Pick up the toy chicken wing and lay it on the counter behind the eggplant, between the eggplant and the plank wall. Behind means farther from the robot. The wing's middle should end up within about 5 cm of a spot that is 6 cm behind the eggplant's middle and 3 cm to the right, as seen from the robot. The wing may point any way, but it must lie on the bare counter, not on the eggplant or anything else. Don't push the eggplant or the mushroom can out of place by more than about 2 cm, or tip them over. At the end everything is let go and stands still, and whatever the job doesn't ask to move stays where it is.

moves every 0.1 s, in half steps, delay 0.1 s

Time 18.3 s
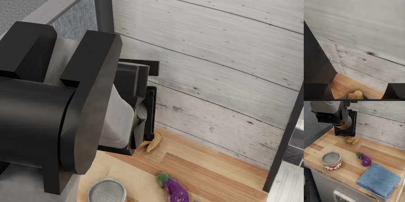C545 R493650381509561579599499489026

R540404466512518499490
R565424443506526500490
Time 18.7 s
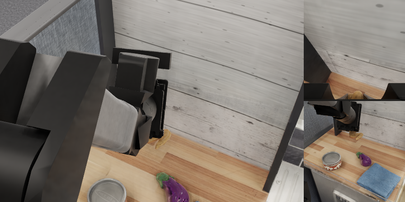C545 R500639374516559579598499481026

R589486430500530502490
R581498444500526502490
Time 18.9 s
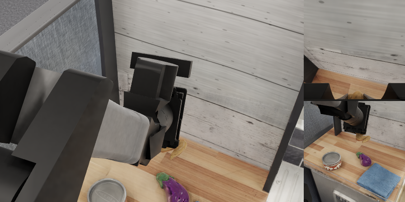C545 R508638368523560577596499472026

R568506457500522502490
R547508476500512500490
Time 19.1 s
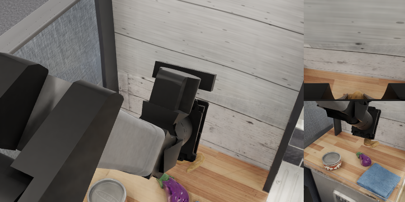C545 R515640362530561573593500463026

R537514488502506500490
R518512495
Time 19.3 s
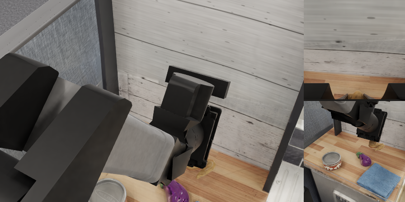C545 R520640360533561572591500459026

R504508496
hold
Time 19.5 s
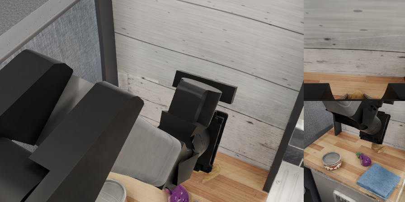C545 R522642359533561572591500458026

hold
hold
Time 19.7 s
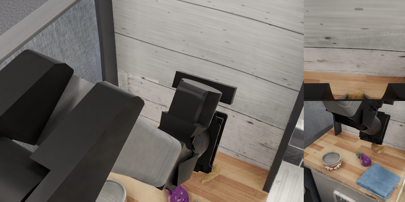C545 R521642359533561572591500458026

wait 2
R504512506
R506528510
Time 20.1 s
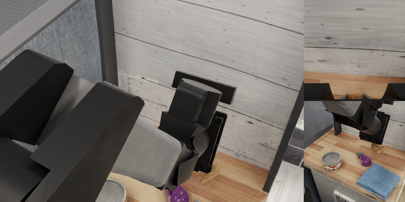C545 R522642360533561572591500459026

R506540510
R504544508
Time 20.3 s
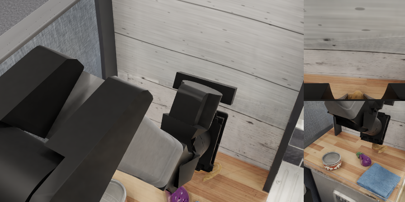C545 R522644361533560573591500459026

R504530506
R504520506
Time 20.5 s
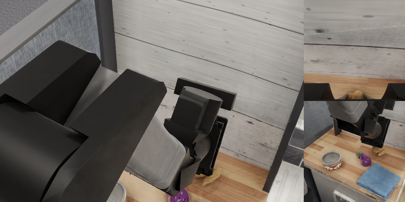C545 R523648362533561573591500459026

R504506506
R502502504
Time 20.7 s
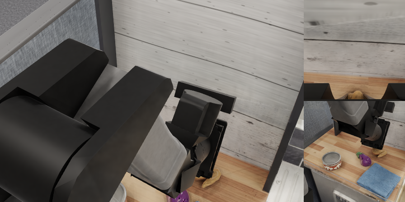C545 R523650362533561572591500459026

R504498506
R502498504
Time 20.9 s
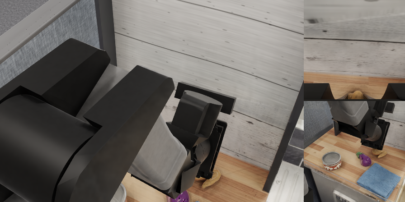C545 R523650362532561572591500459026

R502498504
R502496504
R502496504
R502496504
R502496504
R502496504
R502496504
R502496504
R504496504
R504496504500500498515
R502496504500500498515
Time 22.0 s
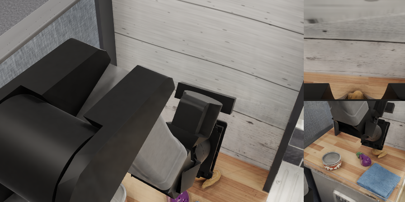C545 R523650362532561572591500459026

R504496504500500498514
R504498502
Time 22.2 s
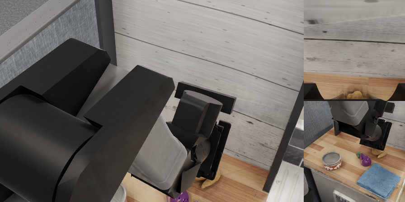C545 R523650362533561572591500459042

hold
hold
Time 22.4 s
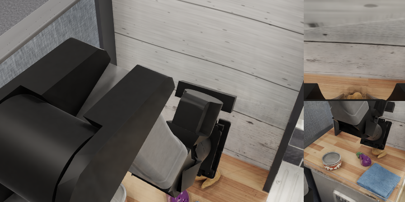C545 R523649362533561573591500459040

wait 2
R504480506504500498500
R506458510510500494500
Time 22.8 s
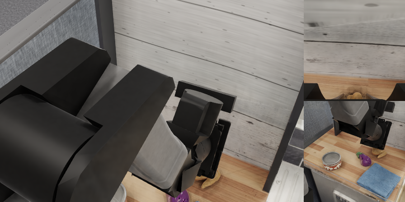C545 R523649362533561572591500459040

R509436514516500491500
R511416519521500487500
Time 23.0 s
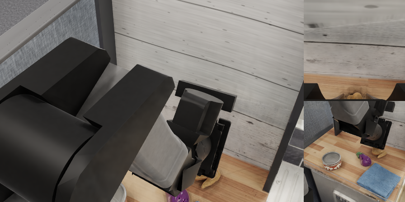C545 R523648363533560573591500459040

R502404502519500489500
R491402486512500493500
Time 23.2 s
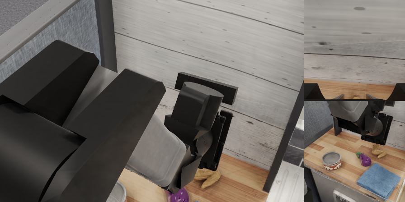C545 R524643364534556575591499459040

R483412471508500494500
R479426467508500496500
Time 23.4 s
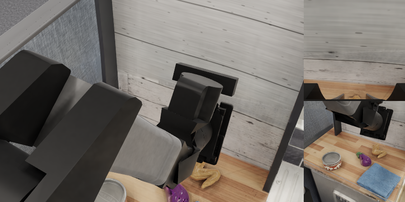C545 R523636362535555576591499459040

R485458475506500496500
R489484483
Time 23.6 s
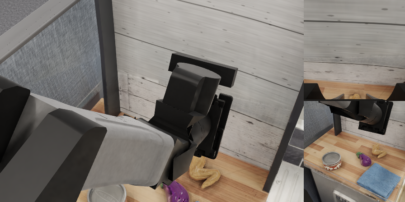C545 R522629361536552577591498459040

R491504484
R491510484
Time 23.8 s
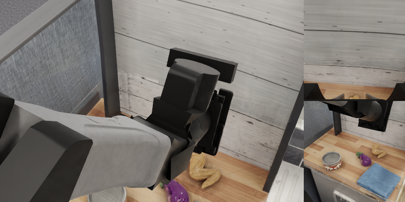C545 R522627361536551578591498459040

R491510484
R493506488
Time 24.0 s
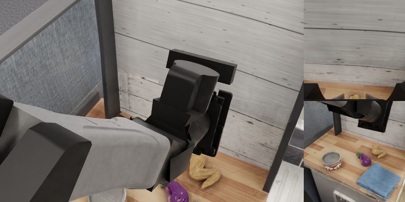C545 R521628360536551578591498459040

R496500494
hold
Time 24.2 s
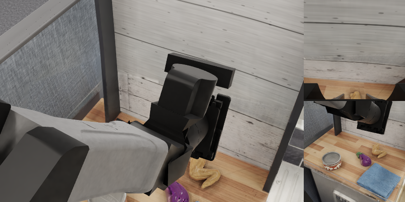C545 R521629359536552578591498459040

hold
hold
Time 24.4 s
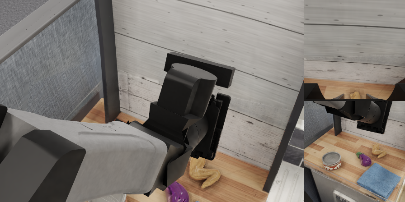C545 R521628359536551578591498459040

hold
hold
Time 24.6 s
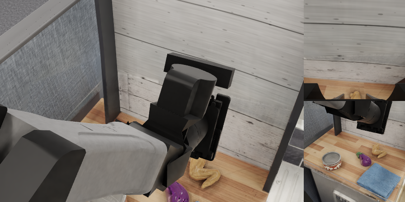C545 R521628359536552578591498459040

hold
hold
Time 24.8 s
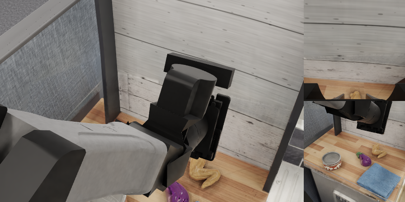C545 R521628359536552578591498459040

hold
hold
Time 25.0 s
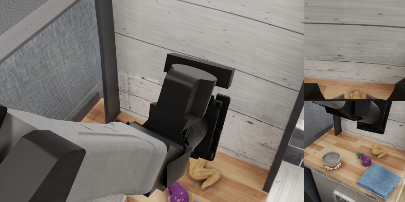C545 R521628359536552578591498459040

hold
hold
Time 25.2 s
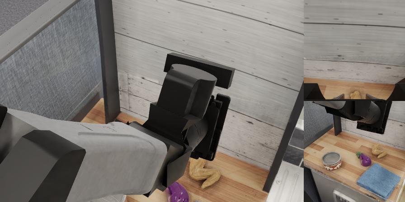C545 R521628359536552578591498459040

hold
hold
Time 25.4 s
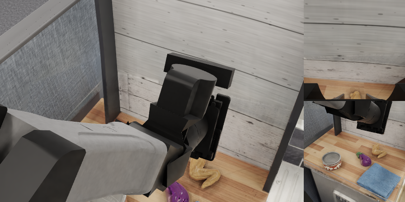C545 R521628359536552578591498459040

hold
hold
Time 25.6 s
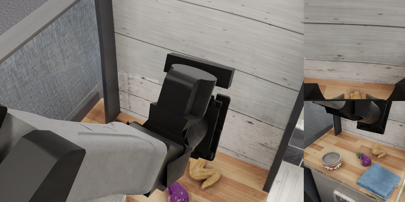C545 R521628359536552578591498459040

done
